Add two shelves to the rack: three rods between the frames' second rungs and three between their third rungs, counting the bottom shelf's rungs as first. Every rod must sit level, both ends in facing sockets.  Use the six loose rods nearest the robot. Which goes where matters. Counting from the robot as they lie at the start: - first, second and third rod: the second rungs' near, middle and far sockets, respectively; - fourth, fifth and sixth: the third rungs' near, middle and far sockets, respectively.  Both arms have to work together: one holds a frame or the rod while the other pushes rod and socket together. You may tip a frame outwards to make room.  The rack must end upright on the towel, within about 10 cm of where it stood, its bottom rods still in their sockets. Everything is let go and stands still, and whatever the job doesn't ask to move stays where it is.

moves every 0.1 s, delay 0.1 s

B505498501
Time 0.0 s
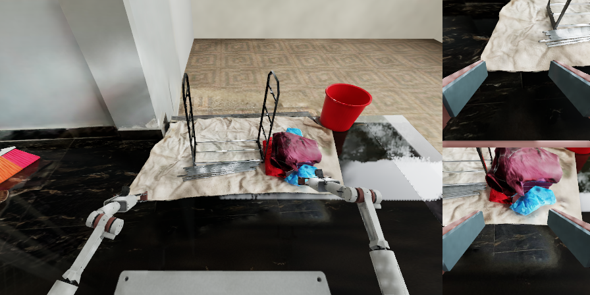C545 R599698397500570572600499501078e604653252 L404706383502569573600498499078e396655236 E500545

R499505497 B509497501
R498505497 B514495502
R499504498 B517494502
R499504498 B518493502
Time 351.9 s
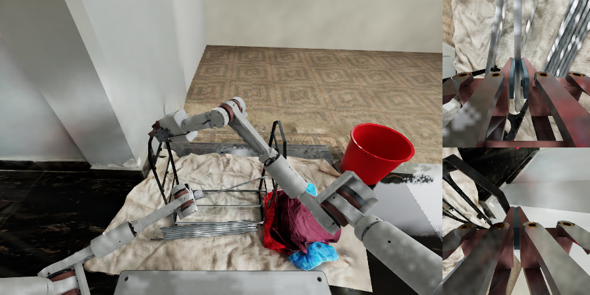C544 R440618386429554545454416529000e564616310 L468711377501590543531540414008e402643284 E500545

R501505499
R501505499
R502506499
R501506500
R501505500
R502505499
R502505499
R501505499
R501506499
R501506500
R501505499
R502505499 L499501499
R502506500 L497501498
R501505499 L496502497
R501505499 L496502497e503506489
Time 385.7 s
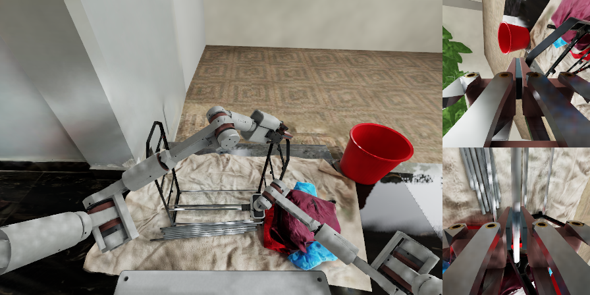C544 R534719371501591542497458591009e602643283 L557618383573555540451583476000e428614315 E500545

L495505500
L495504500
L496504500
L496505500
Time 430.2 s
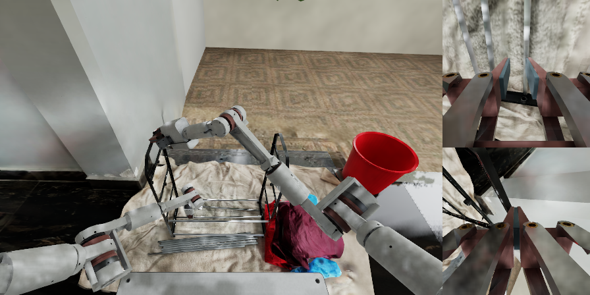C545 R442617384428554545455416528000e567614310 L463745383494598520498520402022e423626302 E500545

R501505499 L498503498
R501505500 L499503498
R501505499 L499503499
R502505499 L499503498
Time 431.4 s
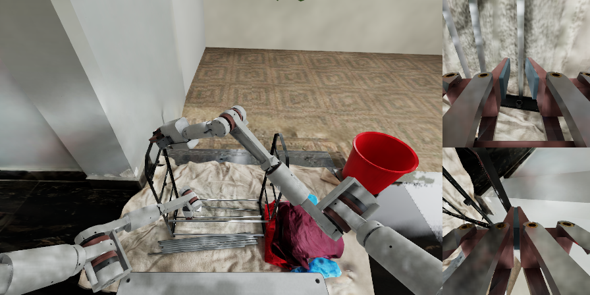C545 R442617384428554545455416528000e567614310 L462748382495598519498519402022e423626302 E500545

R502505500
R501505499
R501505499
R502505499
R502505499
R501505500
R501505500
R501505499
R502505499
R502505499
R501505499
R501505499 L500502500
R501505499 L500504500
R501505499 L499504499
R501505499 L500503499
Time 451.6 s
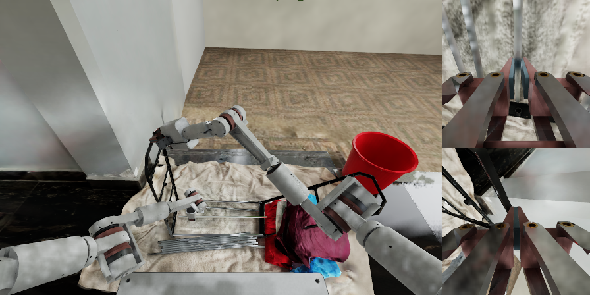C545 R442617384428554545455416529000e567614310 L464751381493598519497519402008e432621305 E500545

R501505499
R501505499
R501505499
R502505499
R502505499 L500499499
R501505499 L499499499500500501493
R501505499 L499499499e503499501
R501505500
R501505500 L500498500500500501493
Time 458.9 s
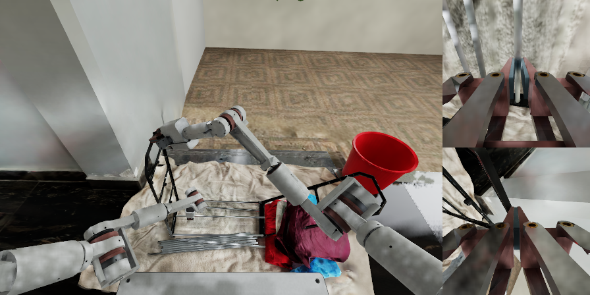C545 R442617384428554545455416529000e567614310 L461748380488598518498518402008e429623303 E500545

R501505499 L502501501
R501505500 L504500502
R502505500 L501500502
R502505499
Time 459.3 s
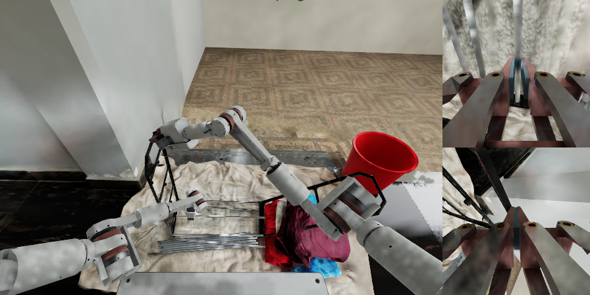C545 R442617384428554545455416529000e567614310 L462748381488598518498518402008e431622304 E500545

R501505499
R501505499 L500501500
R502505499
R501505500
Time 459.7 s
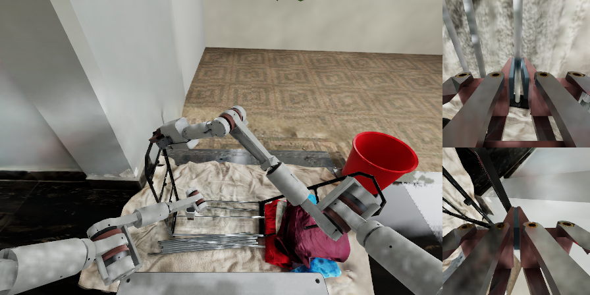C545 R442617384428554545455416529000e567614310 L462748381488597518498518402008e431622304 E500545

R501505499
R501505499
R501505499
R502505499
R502505500
R501505500
R501505499
R501505499
R501505499
R502505499
R502505499
R501505499
R501505499
R501505500
R501505500
R501505499 L498500500
R502505499 L498500501
R502505499 L498500501
R501505499 L498500501
R501505499 L498501501
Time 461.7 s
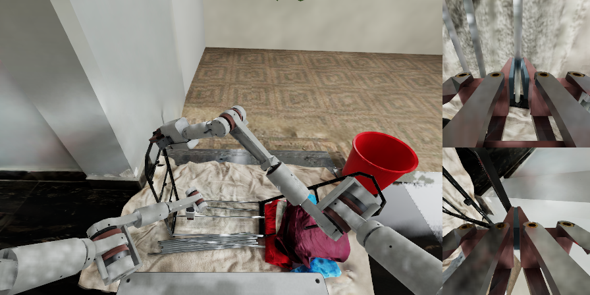C545 R442617384428554545455416529000e567614310 L461749381488598518497518402008e431622304 E500545

R501505499
R502505500
R502505499
R501504499
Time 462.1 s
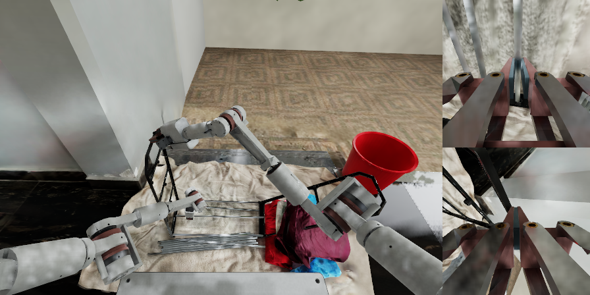C545 R442617384428554545455416529000e567614310 L461749381488598518497518402008e431622304 E500545

R501505500
R501505499
R501505499
R501505500
R502505499
R502505499
R501505499
R501505499
R501505500 L500500499
R501505500
R502505499 L500500499
R502505499 L500500498
R501505499
R501505499 L500501498
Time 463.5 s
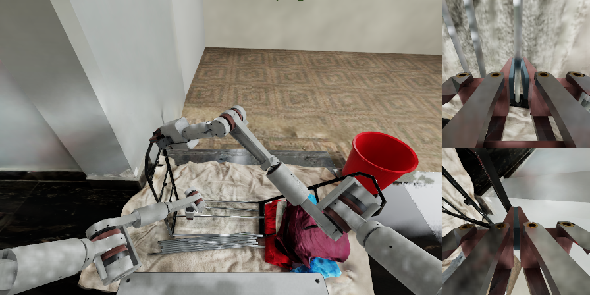C545 R442617384428554545455416529000e567614310 L461749381488598518497518402008e430622304 E500545

R501505499
R501504499
R502505499
R501505499
R501505500
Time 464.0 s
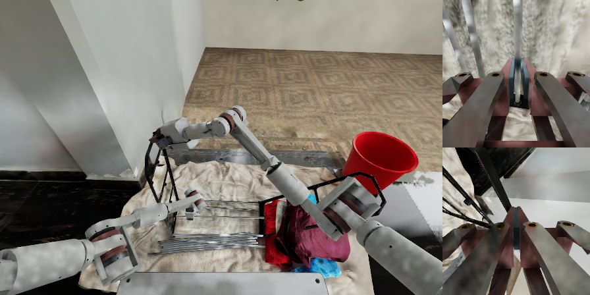C545 R442617384428554545455416529000e567614310 L461749381488598518497518402008e430623304 E500545

R501505500
R501505499
R502505499
R502505499
R501505499
R501505500
R502505500
R501505499
R501505499
R501505499 L499500500
R501504499
R502505499 L498500500
R501505499
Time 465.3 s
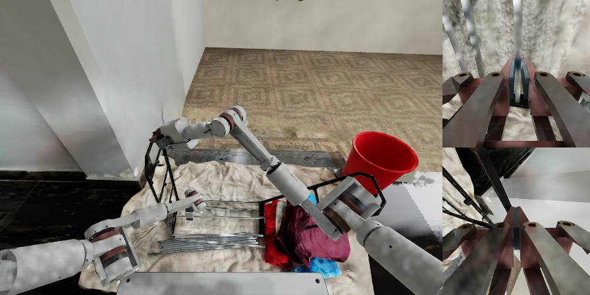C545 R442617384428554545455416529000e567614310 L461749381488598518497518402008e429623304 E500545

R501505499
R502505500 L499500500
R501505500 L498500500
R501505499
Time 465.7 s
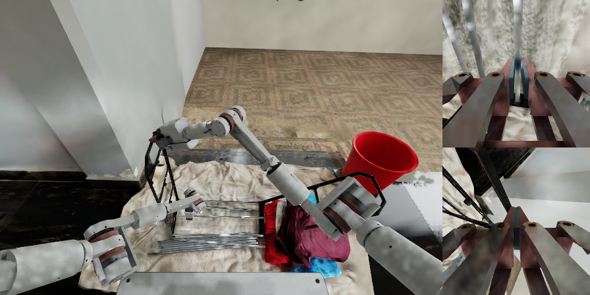C545 R442617384428554545455416529000e567614310 L461749381488598518498518402008e429623304 E500545

R502505499
R502505499
R501505499
R501505499
R501505499
R501505500
R501505499
R501505499
R502505499
R502505499
R501505499
R501505499
R501505499
R501505500 L499500500
R502505500
R502505499
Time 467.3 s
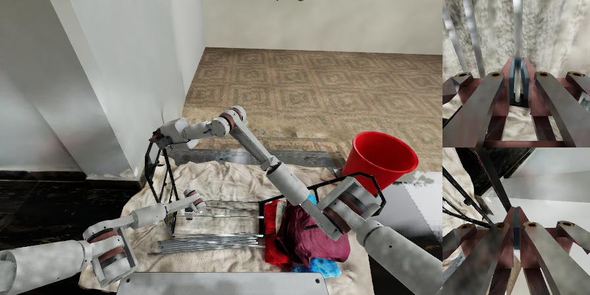C545 R442617384428554545455416529000e567614310 L461748381489598519498518402008e428623303 E500545

R501505499 L499500500
R501505499
R501505499 L498500500
R501504500 L498500500
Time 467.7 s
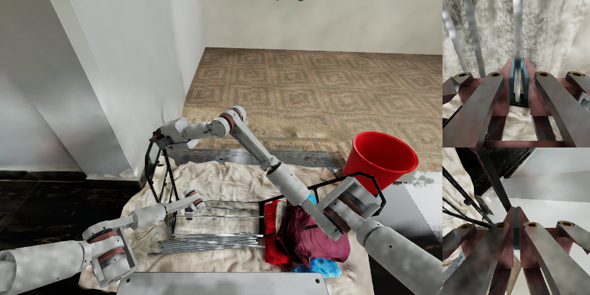C545 R442617384428554545455416529000e567614310 L461748381489598519498519402008e428624303 E500545

R502505499
R502505499
R501505499
R501505499
R501505499
R501505500
R501505500
R502505499
R502504499
R501505499
R501505499
R501505499
R501505500
R502505499
R502505499 L501501500
R501505500
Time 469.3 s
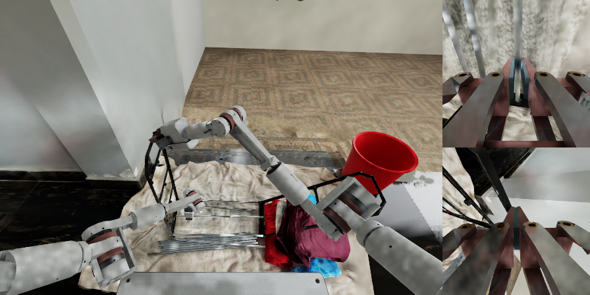C545 R442617384428554545455416529000e567614310 L460749381489598519498519402008e428624303 E500545

R501505500
R501505499 L501501499
R502505499
R502505499
R501505499
R501505499
R501505499
R501505500
R501505499
R502505499
R502505499
R501505499
R501504499
R502505500
R501505500
R501505499
R502505499
R501505499
R501505499
R501504500 L499500499
R501505500
R502505499
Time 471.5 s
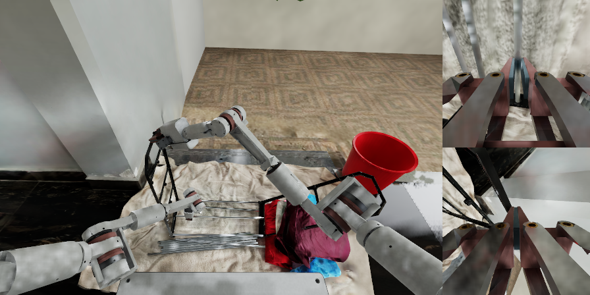C545 R442617384428554545455416529000e567614310 L461749381489598519497519402008e428624303 E500545

R502505499
R501505499
R501505499
R501505499
R501505500
R502505500
R502505499
R501504499
R501505499
R501505499
R502505500
R502505499
R501505499
R501505500
R501505499 L499500500
R501505499 L499500500
R502505499 L499501500
R502505499 L498501500
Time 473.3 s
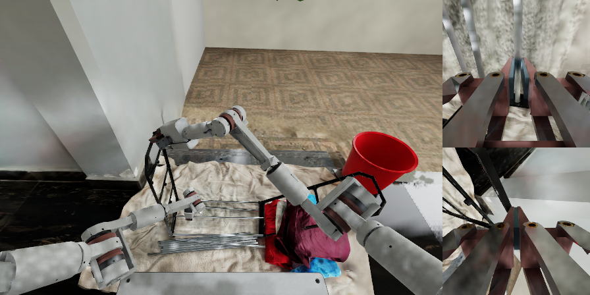C545 R442617384428554545455416529000e567614310 L460749381489598519497519402008e427624303 E500545

R501505500 L498500500
R501505500
R501505499
R502505499
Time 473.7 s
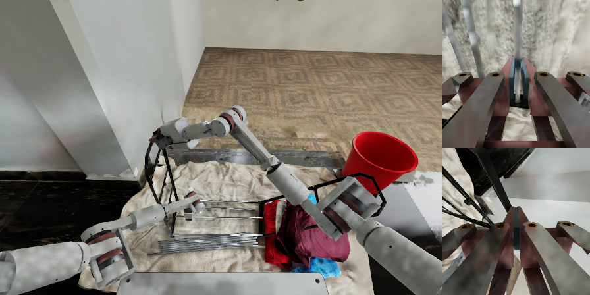C545 R442617384428554545455416529000e567614310 L460749381489598519497519402008e427624303 E500545

R502505499
R501505499
R501505500
R501505499
R501505499
R501505499
R502505500
R502505499
R501505499
R501505499
R501505499
R502505500
R502505500
R501505499 L500500500
R501505499 L501499500
R501504499
R502505500
R502505500
R501505499
R501505499
R502505499
R501505500
R501505500
R502505499
R501505499
R501505499
R501505499
R502505500
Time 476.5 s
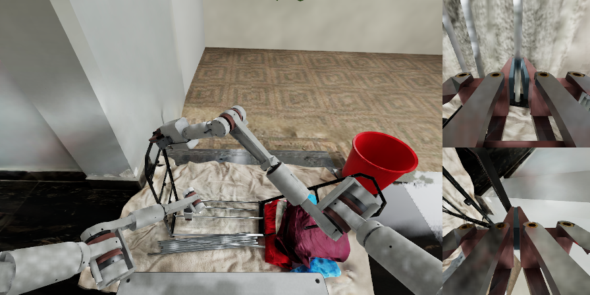C545 R442617384428554545455416529000e567614310 L460749380488598519497519402008e427624303 E500545

R502505499
R501505499
R501505499
R501505499 L499500500
R501505500 L499500500
R502505500 L499500500
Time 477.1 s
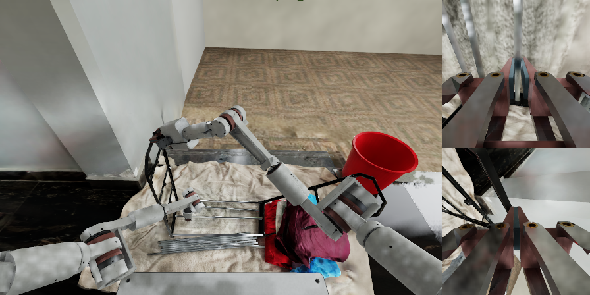C545 R442617384428554545455416529000e567614310 L459749380488598519497518402008e427624303 E500545

R502505499 L498500500
R501505499 L498501499
R501505499 L498500500
R501505499
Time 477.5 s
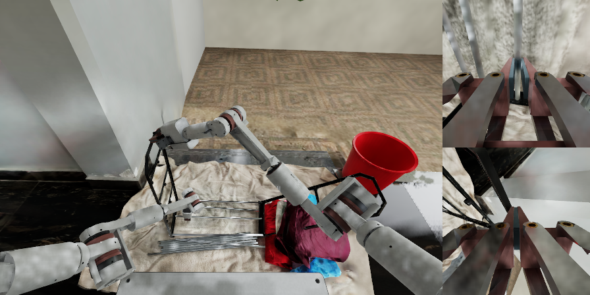C545 R442617384428554545455416529000e567614310 L458749380488597519497519402008e426625303 E500545

R501505499
R502505500
R501505499
R501505499
R502505500
R501505499
R501505499
R502505499
R501505499
R501505500
R501505499
R501505499
R502505499
R502505499 L500500500
R501505500 L499500500
R501505499 L498500500
R501505499
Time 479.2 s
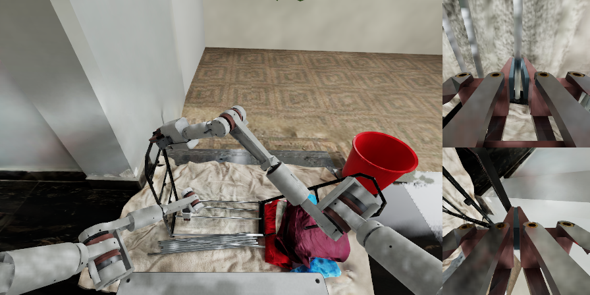C545 R442617384428554545455416529000e567614310 L458749380488597519497518402008e425625302 E500545

R501505499 L499500500
R502505499 L499500500
R502505500
R501505500
R501504499
R501505499
R501505499
R502505499
R501505499
R501505499
R502505500
R501505500
R501505499
R501505499
R501505499
R500499501
R497494502
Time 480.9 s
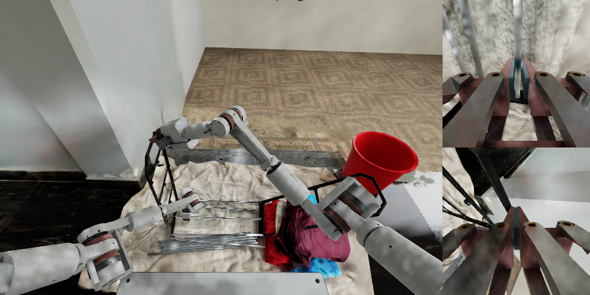C545 R442617384429554544454416529000e567613310 L457749380488597519497518402008e425625302 E500545

R497494502
R498491501
R500487501
R500485501
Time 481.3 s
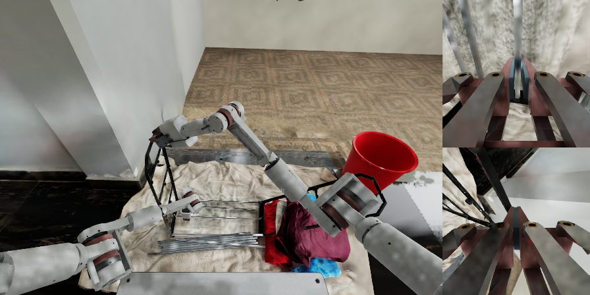C545 R442616385430557544452418530000e566611312 L457749380488597519497518402008e425625302 E500545

R500487500
R504490498500500500540
R509492497500500500540
R511492497500500500540e502504497
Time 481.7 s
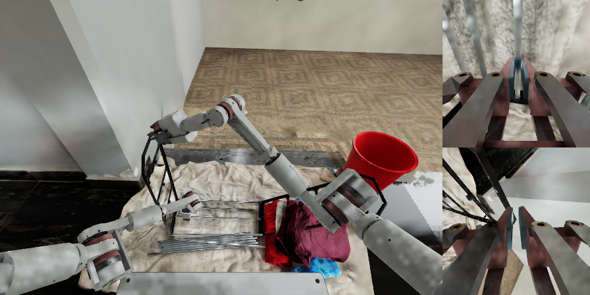C545 R443612384430557544452418530027e566610313 L457749380488597519497518402008e425625302 E500545

R511492496500500500523e501504497
R510492496499500500509
R506496498
R502499500
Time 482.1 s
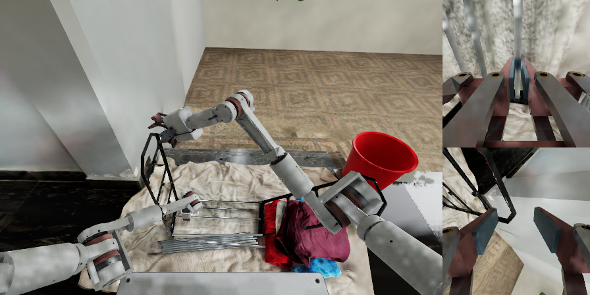C545 R447609383430557543451418530049e567611312 L457749380488597519497518402008e425625302 E500545

hold
hold
hold
L500501500
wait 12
L500501500
hold
L501500500
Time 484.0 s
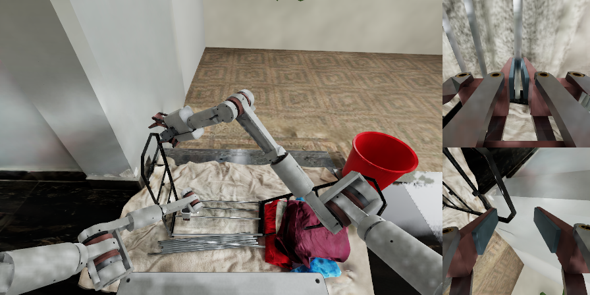C545 R447609383430557543451418530049e567611312 L457749381488597519497519402008e425625302 E500545

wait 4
L501500500
hold
hold
hold
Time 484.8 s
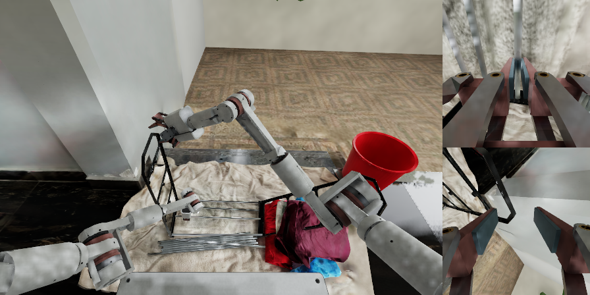C545 R447609383430557543451418530049e568611312 L457749381488597519497518402008e425625303 E500545

hold
R501500500e501501499
R504502500498502501500e502503499
R508506501496504502500e505506497
R513510502493506503500e507509495
R518512502491509504500e508511494
R522514502490510505500e510513492
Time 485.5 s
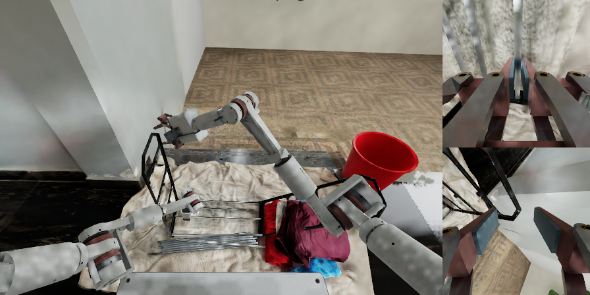C545 R452612383432558544459420543049e570614311 L457749381488597519497518402008e425625303 E500545

R525518501488512505500e512515490
R529521501486514506500e513515489
R532522501485515506500e515517487
R536524500484517506500e515518486
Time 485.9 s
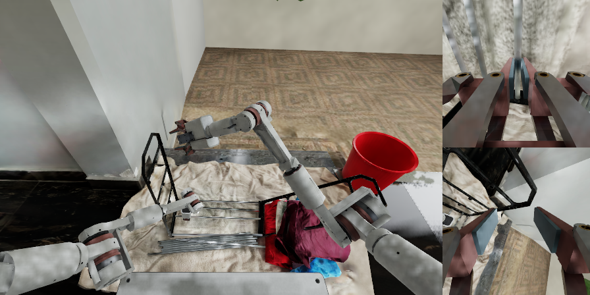C545 R464620384436562545477428566049e576621306 L457749381488597519497519402008e425625303 E500545

R539525499484518507500e517520483
R542528498484519508500e519521481
R544530496483521508500e520520479
R546531494482522507500e519519479
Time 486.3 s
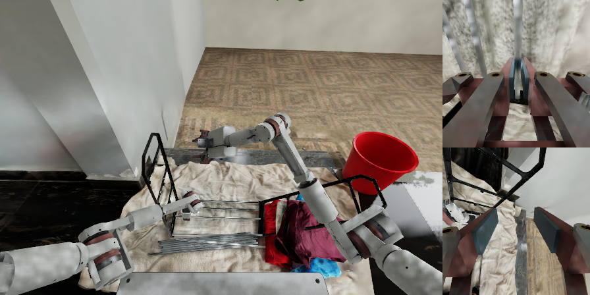C545 R481631383442566547507447584049e583628299 L457749381488597519497519402008e425625303 E500545

R548531492483523507500e520518477
R549531490483524507500e521519475
R551531488483524507500e521517474
R551530487485525507500e521517473
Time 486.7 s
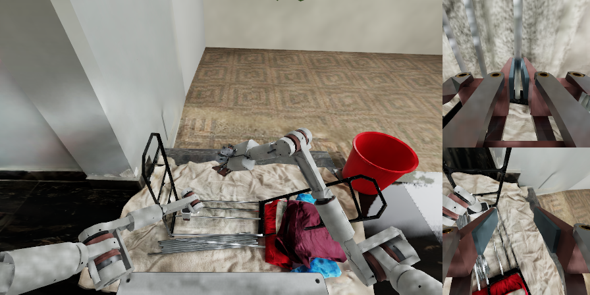C545 R502644379451573548544473586049e591636289 L457749381488597519497519402008e425625303 E500545

R551530485485526507500e522515472
R551529482486525506500e521514472
R551526481487525506500e520512472
R549525480488524506500e519510472
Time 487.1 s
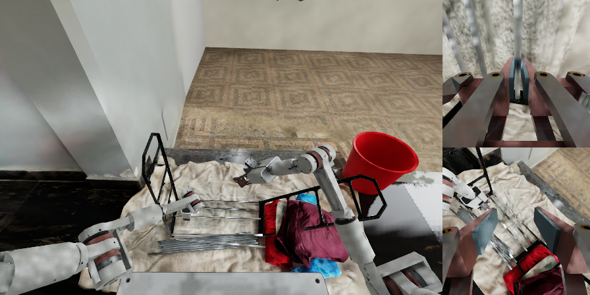C545 R523656372462579549576496565049e600642277 L457749381488597519497519402008e425625303 E500545

R547523479489523505500e519509473
R545521479490523504500e518507475
R543518479491522503500e516506476
R540516479492520503500e515505477
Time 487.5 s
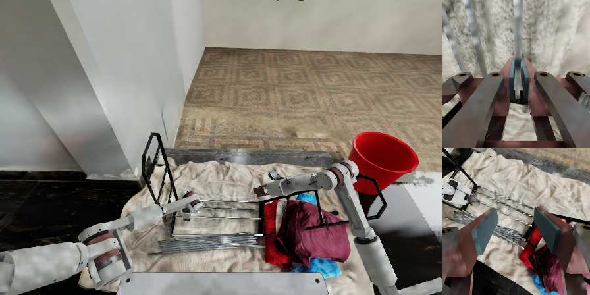C545 R543664363473584547593510535049e607645267 L457749381488597519497519402008e425625303 E500545

R536514480493519503500e514503479
R532512482494517502500e513502481
R527509484496514502500e511502483
R523507486497512502500e510501485
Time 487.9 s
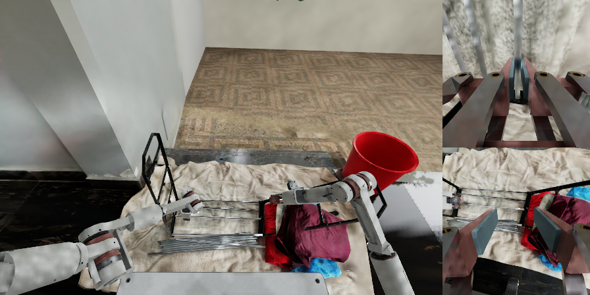C545 R556669356481587546598516509049e612646259 L457749381488597519497519402008e425625303 E500545

R519507488497510501500e508501489
R514505492498507500500e505500493
R508502495499504500500e502500496
R503500498e501500499
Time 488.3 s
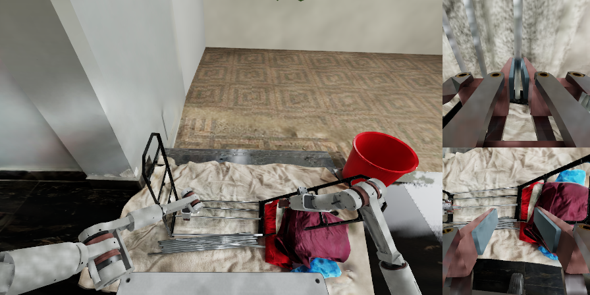C545 R562671352485588545598518497049e615647255 L457749381488597519497519402008e425625303 E500545

hold
hold
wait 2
R500502499499499501500e501500499
R502509495497498502500e503500494
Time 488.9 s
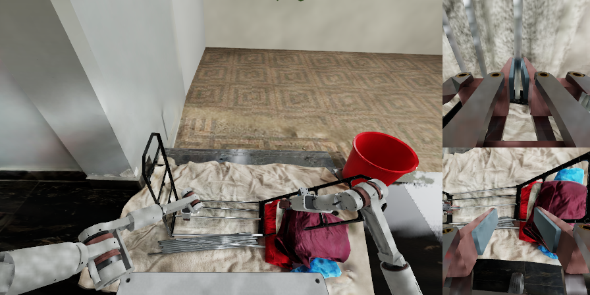C545 R562671352485588545598518498049e616647254 L457749381488597519497519402008e425625303 E500545

R504516490495497504500e506500487
R507523484493496506500e510500481
R510527480492496509500e512500475
R513528477492496512500e515498470
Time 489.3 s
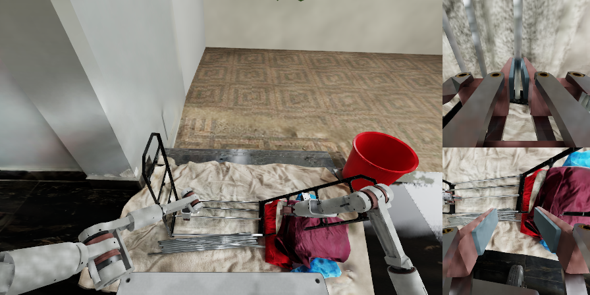C545 R564680346474590535596528502049e619646247 L457749381488597519497519402008e425625303 E500545

R518526475492497513500e517497466
R523523475493499515500e518495464
R527518477495501517500e519492462
R535513479497503517500e520490461
